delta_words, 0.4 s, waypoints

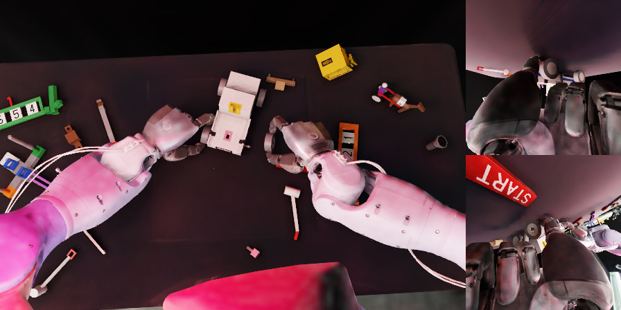R 93 902 215, -39 91 15, -18 9 -98, 41, tips -54 -64 200, -51 -116 202, -28 -75 101, -8 -76 93, 11 -84 84. L -71 921 243, 41 89 20, 32 -34 88, 41, tips -51 70 197, -50 123 196, -28 79 96, -7 80 91, 12 87 82. Camera 946, 0 98 20, 100 0 0

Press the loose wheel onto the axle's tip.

R left 9 down 1 near 7 tipnear 1 cw 4 tipleft 7 close 41 L right 0 tipaway 0 close 41t500500500i500500500m500500500
